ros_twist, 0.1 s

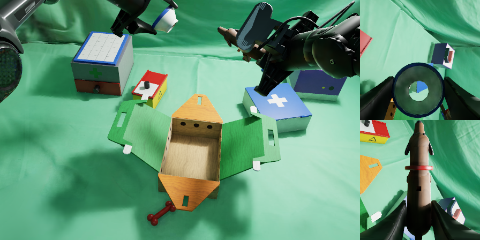R 413 -113 249, 78 23 -58, 61 -47 64, 30. L 509 110 267, 52 -57 -63, 24 -61 75, 64. Camera -130 16 575, 72 5 -69, 10 -99 4

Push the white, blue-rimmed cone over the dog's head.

right_twist: {linear: {x: 0.000, y: 0.000, z: 0.000}, angular: {x: 0.06, y: -0.03, z: -0.02}}
right_gripper: {position: 0.000}
left_twist: {linear: {x: -0.067, y: -0.120, z: 0.031}, angular: {x: -0.42, y: 0.20, z: 0.14}}
left_gripper: {position: 0.023}
